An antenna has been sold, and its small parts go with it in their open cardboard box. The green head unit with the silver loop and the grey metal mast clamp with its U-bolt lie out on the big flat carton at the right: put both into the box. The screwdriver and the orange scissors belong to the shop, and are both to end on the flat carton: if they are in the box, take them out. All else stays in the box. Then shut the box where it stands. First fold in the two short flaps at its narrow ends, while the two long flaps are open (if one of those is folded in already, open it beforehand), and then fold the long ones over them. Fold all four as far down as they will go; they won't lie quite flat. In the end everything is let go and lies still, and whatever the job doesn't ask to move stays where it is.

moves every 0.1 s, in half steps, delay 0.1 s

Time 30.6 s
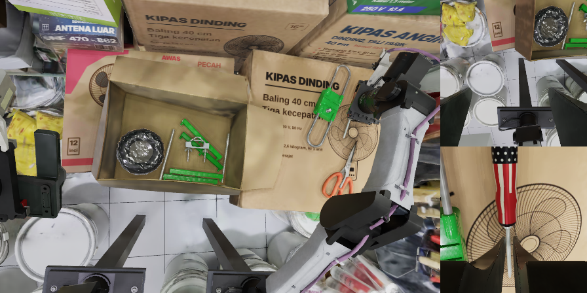C580 R624669290543588518586466463023 L451600251505589546599501489087

R499504492
R500502494
R500502494
R490466491502500499500
R481430488506502500500
R474420465522502502500
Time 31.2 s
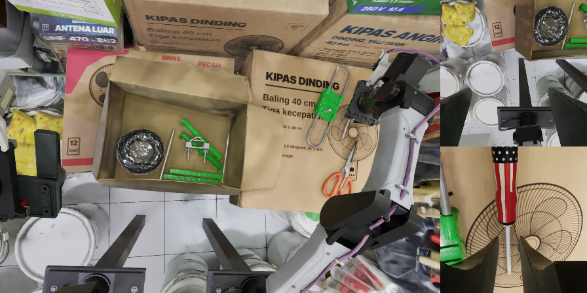C580 R623669289542589516586466463023 L451600251505589546599501489087

R472410455542502503500
R457388482547502512527
R444378517540500521527
R436408556535498523540
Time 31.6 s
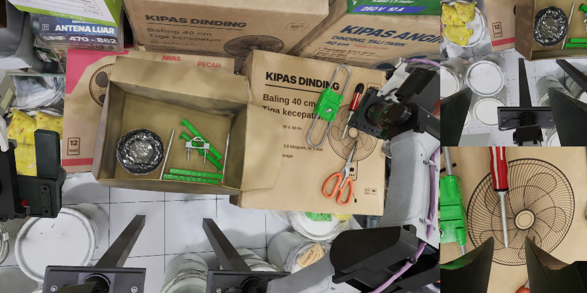C580 R621655285542585532586475454050 L451600251505589546599501489087

R430434576530496523528
R433442583529496519516
R447464563518496514500
R460510536512496510500
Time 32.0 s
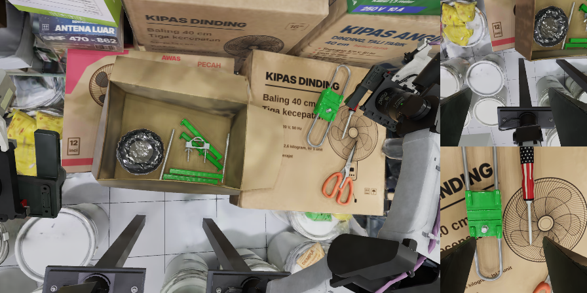C580 R613645296535583544587489453077 L451600251505589546599501489087

R471538520513498506500
R471550507510498505500
R464532496506496504500
R469496503511496502500
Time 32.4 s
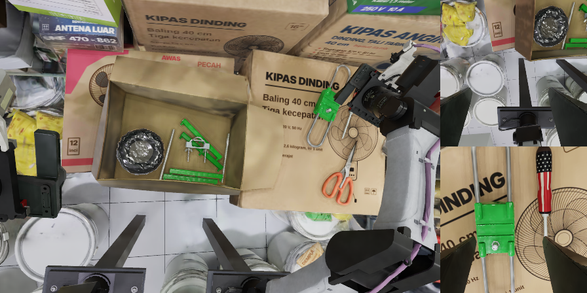C580 R612657297533582546587492451077 L451600251505589546599501489087

R472474506515496499500
R474472505515496499500
R474478504513494499500
R474484504511494500500
